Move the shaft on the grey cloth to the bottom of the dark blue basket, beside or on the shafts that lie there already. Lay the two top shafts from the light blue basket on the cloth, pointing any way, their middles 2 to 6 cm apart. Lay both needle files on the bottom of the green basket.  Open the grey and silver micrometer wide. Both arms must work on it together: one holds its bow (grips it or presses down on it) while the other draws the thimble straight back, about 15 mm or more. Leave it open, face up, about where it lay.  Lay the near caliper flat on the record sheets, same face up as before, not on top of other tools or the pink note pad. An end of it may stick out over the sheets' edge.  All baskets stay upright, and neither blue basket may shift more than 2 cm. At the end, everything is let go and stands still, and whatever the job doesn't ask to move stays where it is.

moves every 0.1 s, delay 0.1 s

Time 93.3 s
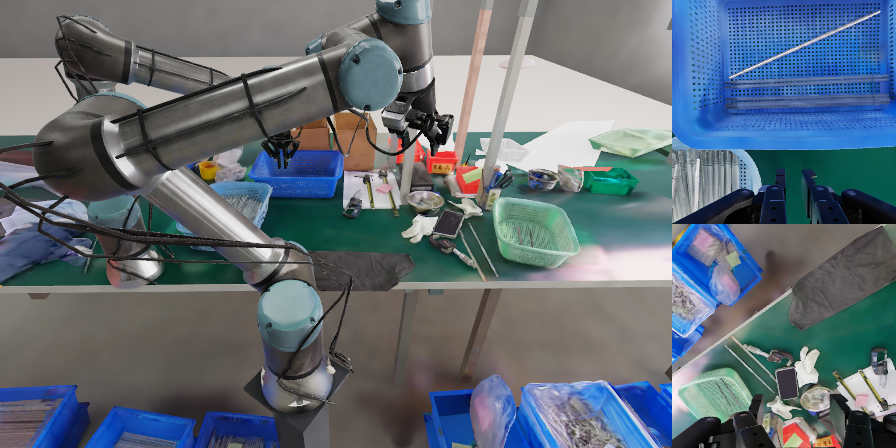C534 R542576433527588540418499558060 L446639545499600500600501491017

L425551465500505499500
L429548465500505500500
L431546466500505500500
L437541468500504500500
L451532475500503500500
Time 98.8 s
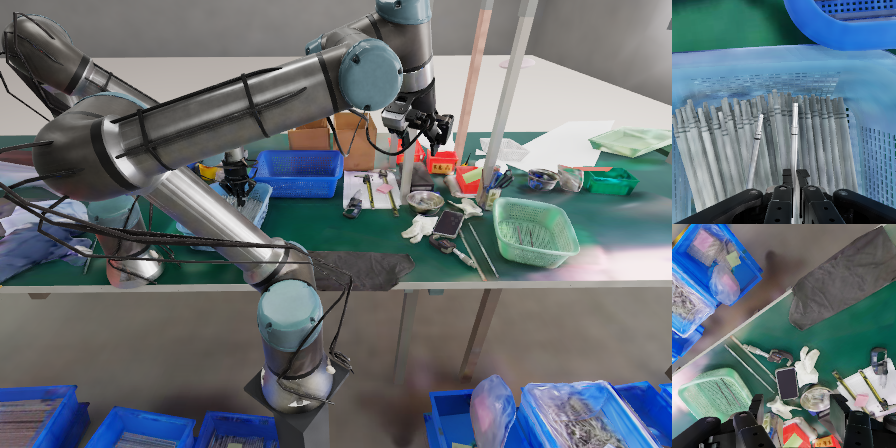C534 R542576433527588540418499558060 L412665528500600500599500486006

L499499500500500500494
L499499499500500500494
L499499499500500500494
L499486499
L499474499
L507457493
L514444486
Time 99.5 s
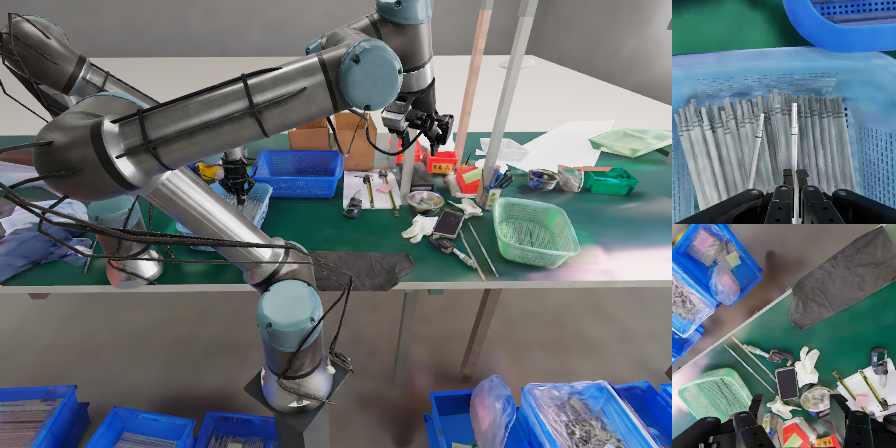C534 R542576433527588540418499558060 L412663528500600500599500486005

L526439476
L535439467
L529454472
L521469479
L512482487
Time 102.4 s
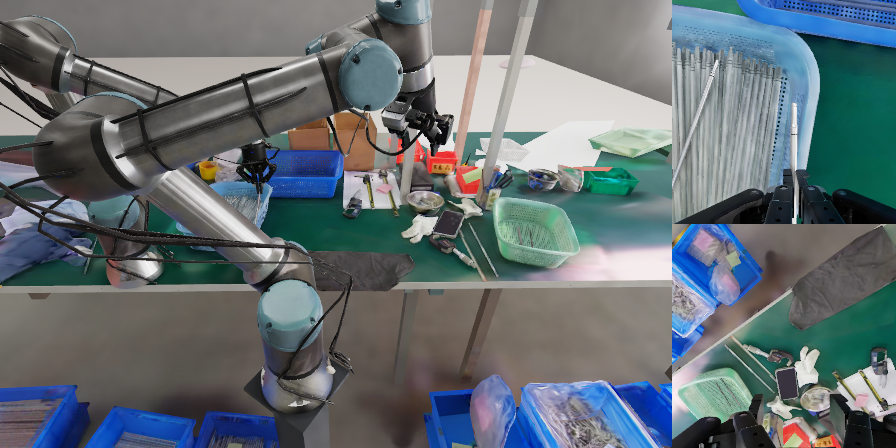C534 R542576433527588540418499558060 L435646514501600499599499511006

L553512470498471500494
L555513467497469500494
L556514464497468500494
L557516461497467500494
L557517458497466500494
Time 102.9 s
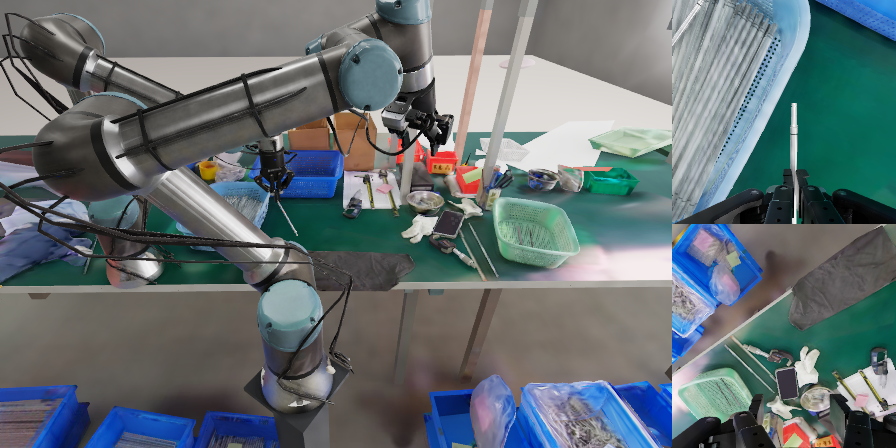C534 R542576433527588540418499558060 L450649506502600497591500541006

L557518455497466501494
L555519452497466501494
L554520450497466502494
L552521448497466502494
L549522447496467502494
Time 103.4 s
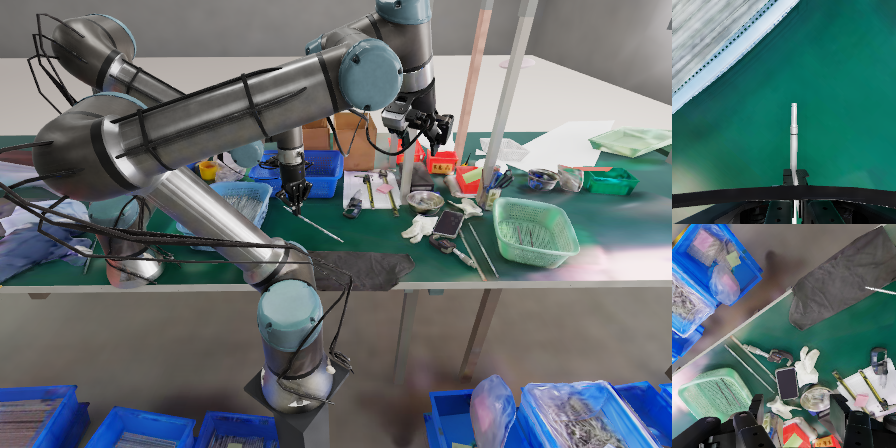C534 R542576433527588540418499558060 L467655493502600495571502570006

L547522446496467502494
L543522446497468502494
L540522447497470502494
L537522448497471502494
L533521450497473502494
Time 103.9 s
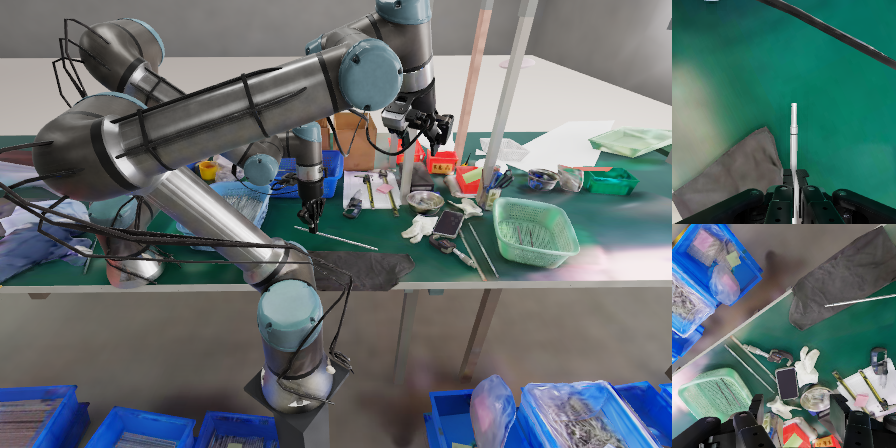C534 R542576433527588540418499558060 L480661477502600492543506590006

L530520452497475502494
L526518455497477503494
L523517459498479503494
L519515464498482502494
L516513469499485502494
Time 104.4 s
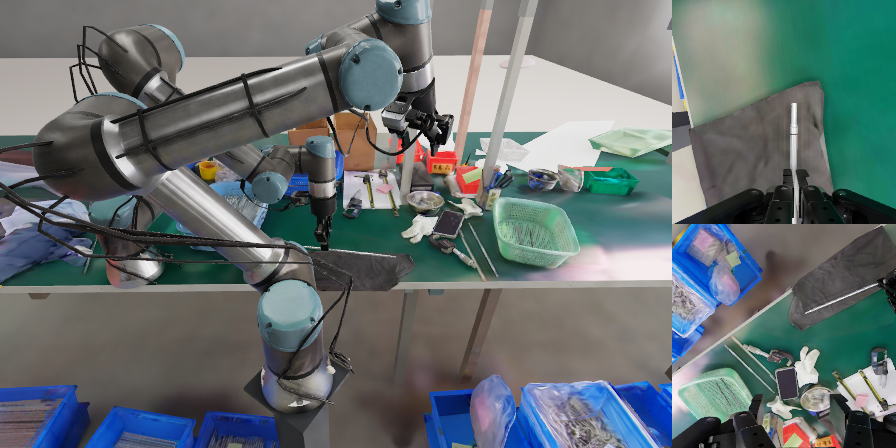C534 R542576433527588540418499558060 L489667464502600490519509598006

L512510475499488501494
L509507482499492501494
L506505488499495501494
L504503492
L502501495
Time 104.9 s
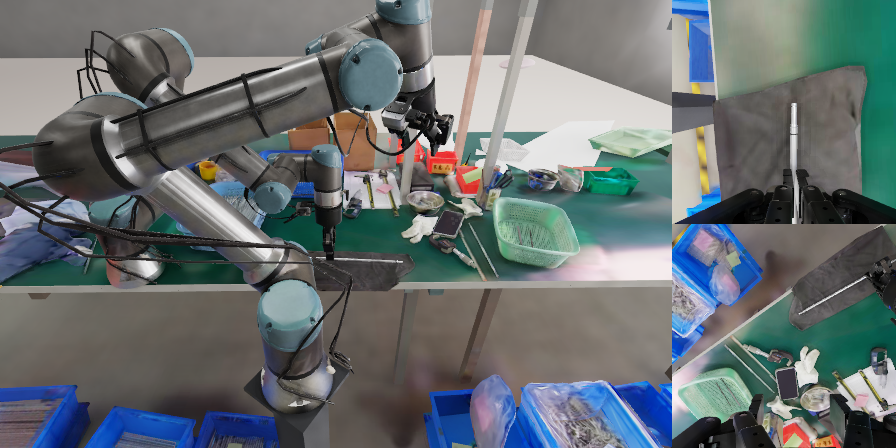C534 R542576433527588540418499558060 L492670457502599490507510599006

L501501497
L501500498
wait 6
L500505499
L500512499
L500516500
L500514500
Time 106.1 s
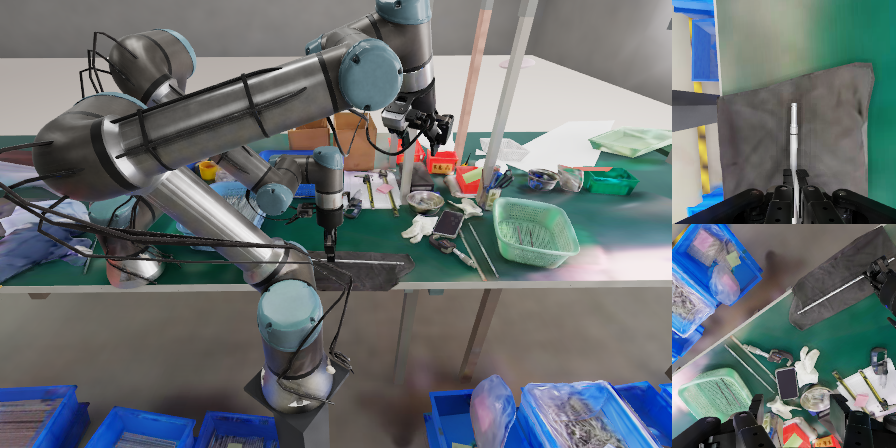C534 R542576433527588540418499558060 L493671456501599489506511599006

L499511500
L499506500
L499504500
L499502500
hold
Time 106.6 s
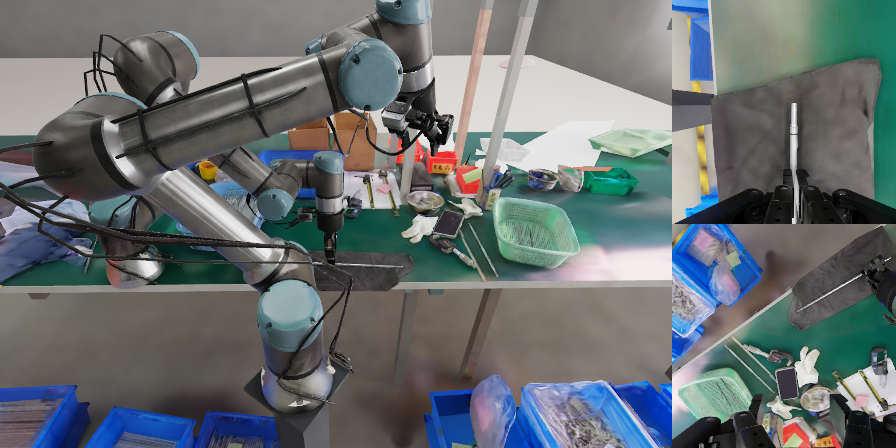C534 R542576433527588540418499558060 L493674456502599489506511599006

hold
L499501501500500500514
L499500501500500500512
L499500501500500500512
L499500501500500500512
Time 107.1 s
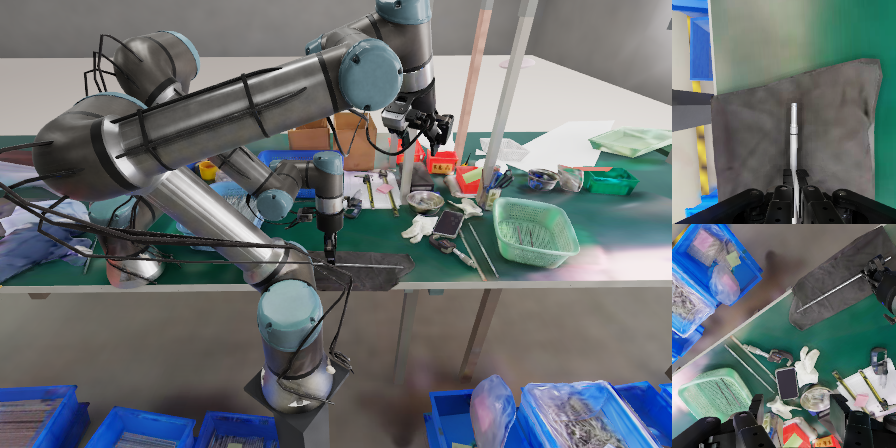C534 R542576433527588540418499558060 L493674456502599489506511599009

L495488504500500500506
L491477508
L478463518
L467454527
L456448535
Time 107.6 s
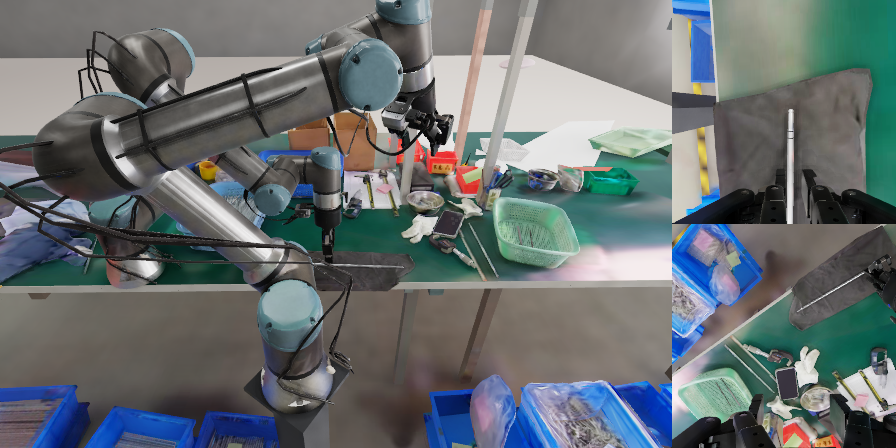C534 R542576433527588540418499558060 L490670458501599489506511599018

L449446540
L445444543
L443444545
L456457534
L456457535
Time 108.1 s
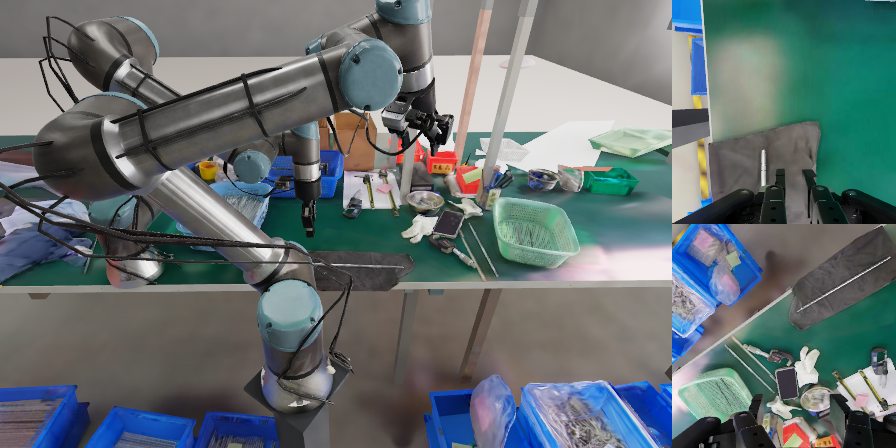C534 R542576433527588540418499558060 L476654469501599489506511599018

L455456535
L451452539
L447449541
L458460532
L471472522
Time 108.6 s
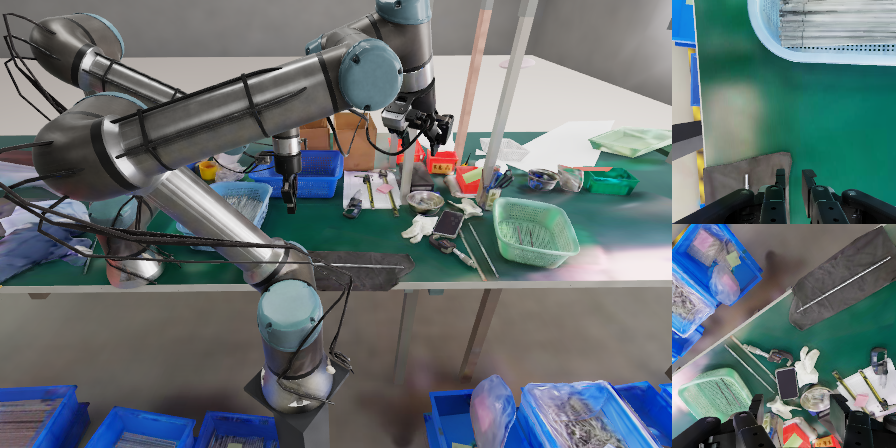C534 R542576433527588540418499558060 L462641480502599489506511599018

L483484513
L491492507
L496495504
L498497502
L499498501
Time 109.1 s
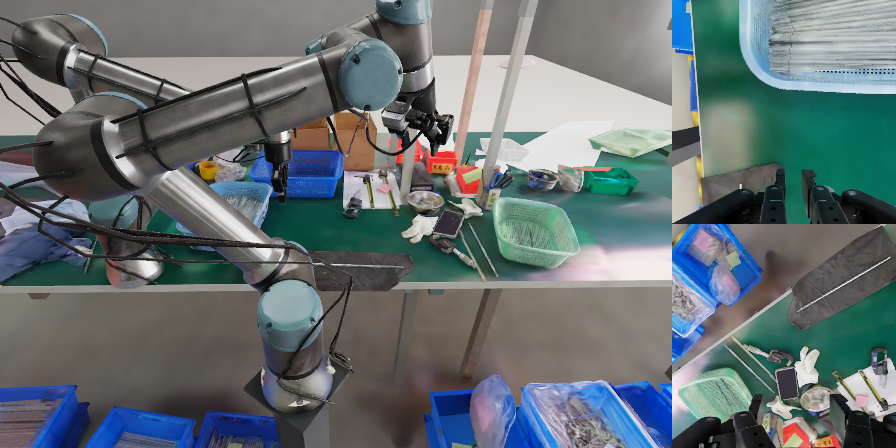C534 R542576433527588540418499558060 L457635484501599489506511599018

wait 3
L500500501
L499501502500502499500
L498502505501504499500
L495504508501507499500
L493506512501510499500
L490508516501513498500
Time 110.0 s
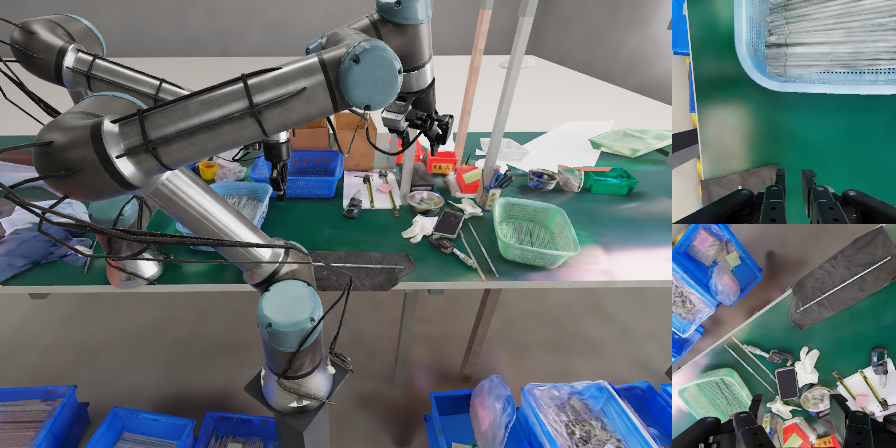C534 R542576433527588540418499558060 L456635485502599489509510599018

L488509520502516498500
L485511523502519498500
L483512526502521497500
L480514528502524497500
L478515530503526497500
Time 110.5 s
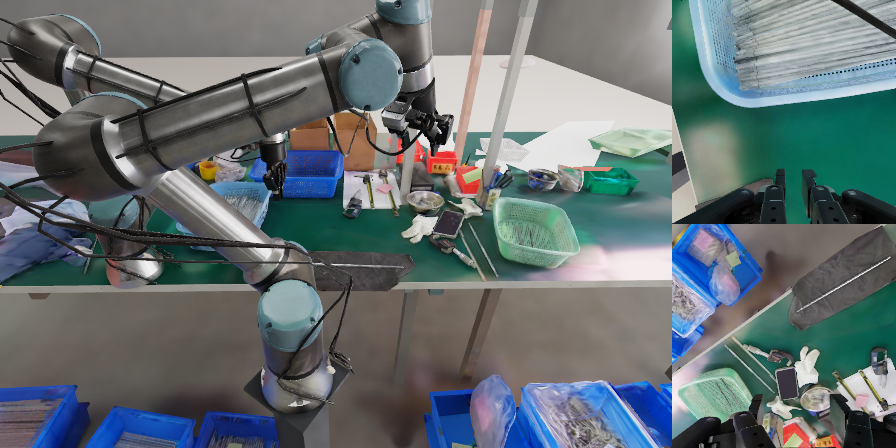C534 R542576433527588540418499558060 L452638491502600491526509596018

L475516531503528497500
L473517532503530498500
L471518533503531498500
L469518534503532498500
L467519534503534498500
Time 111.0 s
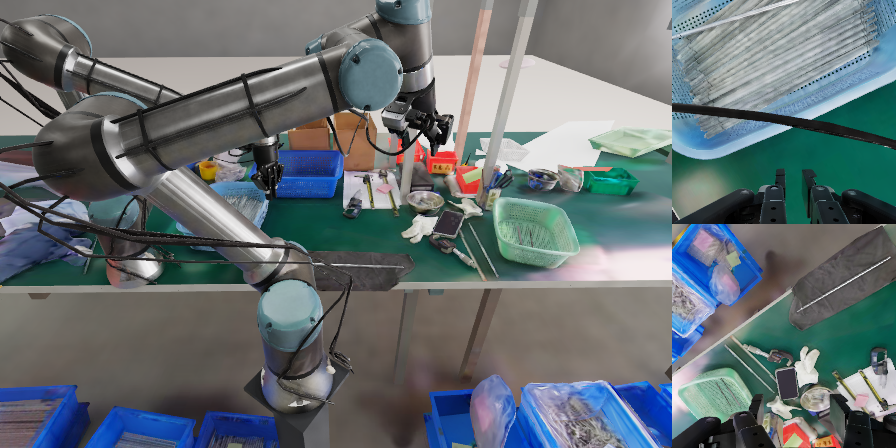C534 R542576433527588540418499558060 L445643501502600492553505585018

L465519534503535498500
L463519533503535498500
L462519532503536498500
L461519531503536498500
L460519530503536499500
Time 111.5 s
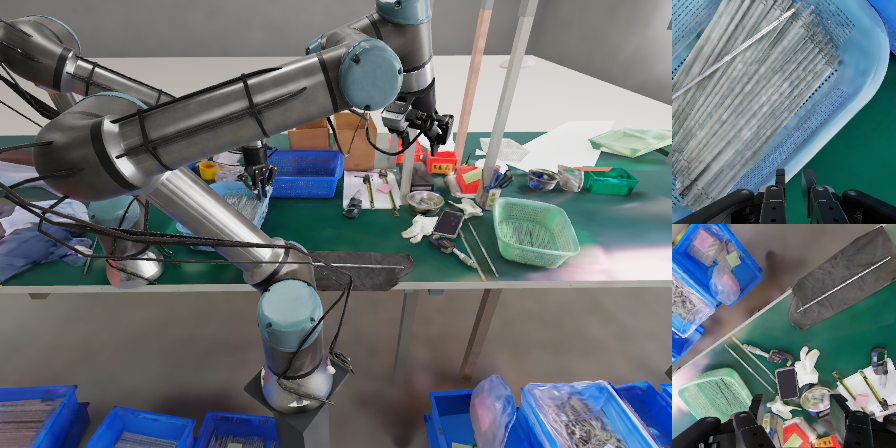C534 R542576433527588540418499558060 L434648511502600494580502560018

L460519528503536499500
L460519527503535499500
L460518525503534500500
L460517523503533500500
L461517521503532500500
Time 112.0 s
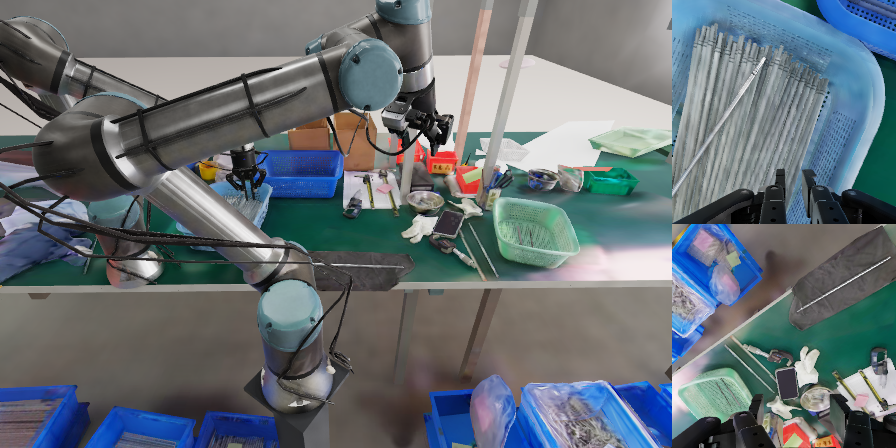C534 R542576433527588540418499558060 L422654519502600497596499527018

L462516519503531500500
L464515517502530500500
L466514515502528500500
L468513513502526501500
L470511511501523501500
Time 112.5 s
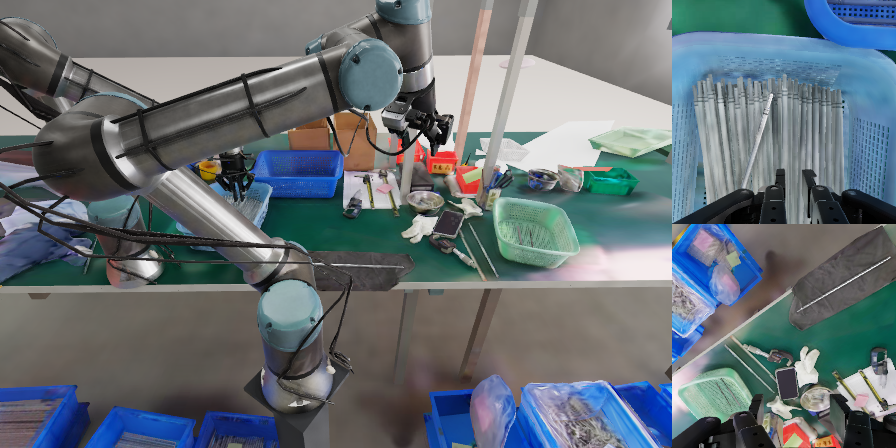C534 R542576433527588540418499558060 L411658525501600499600499496018

L473510509501520501500
L477509508501518501500
L480508506501515500500
L485506505501512500500
L489504503501509500500
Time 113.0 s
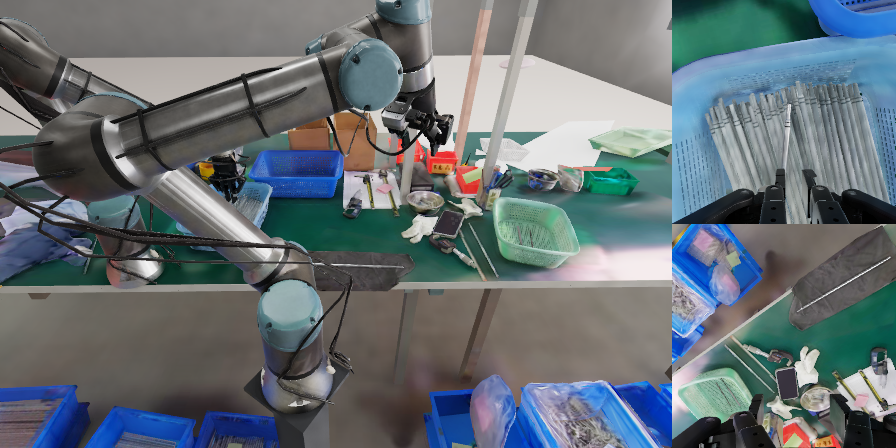C534 R542576433527588540418499558060 L404661527500600499597500475018

L493503502501505500500
L496502501500503500500
L497501501
hold
hold
